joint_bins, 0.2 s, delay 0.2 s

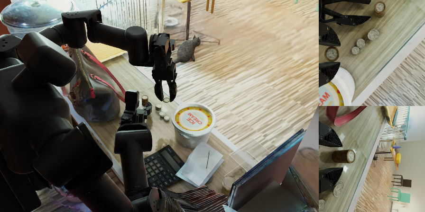R joints -23 -21 58 -113 -36 32 -27, 449 145 33, 72 60 -35, 64 -77 0, 39. L joints -90 27 -86 -96 174 -19 89, 485 27 138, 6 -5 -100, 64 -76 8, 29. Camera -88 -688 936, 44 59 -68, 79 -61 -1

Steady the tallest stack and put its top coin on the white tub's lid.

134 119 115 93 95 168 103 98 128 102 127 151 125 124 123 62
